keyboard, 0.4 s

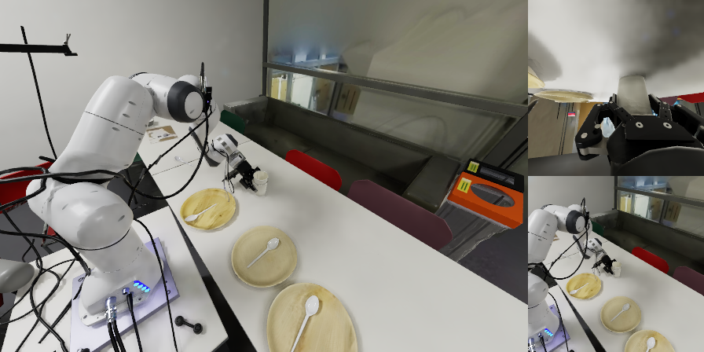R -2 641 714, 67 56 -48, 59 0 81, 72. Camera 681, 1 62 79, 100 -2 0

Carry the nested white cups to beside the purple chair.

> d2 r15 s2
